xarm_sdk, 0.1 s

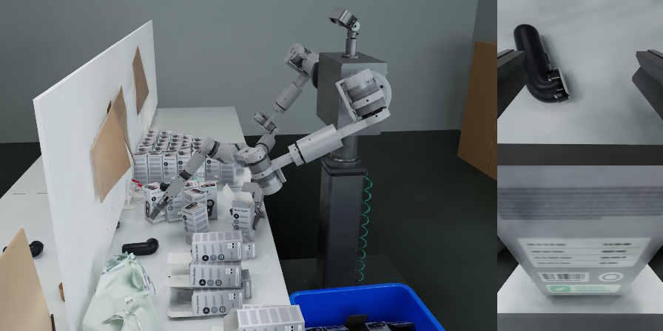R 353 76 52, 29 79 -53, 94 -35 -1, 69. L 689 105 142, 58 -13 -80, -29 -95 -6, 74. Camera 502 1778 935, -9 -94 -34, -100 10 0
right.set_servo_cartesian([353.0, 75.5, 52.4, -179.1, -57.7, 68.8])
right.set_gripper_position(790)
left.set_servo_cartesian([689.1, 104.7, 141.7, -176.0, -36.7, -19.6])
left.set_gripper_position(846)

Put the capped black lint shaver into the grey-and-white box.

right.set_servo_cartesian([353.0, 75.5, 52.3, -179.0, -57.7, 68.7])
right.set_gripper_position(747)
left.set_servo_cartesian([698.4, 134.2, 105.1, -178.9, -39.8, -8.2])
left.set_gripper_position(850)
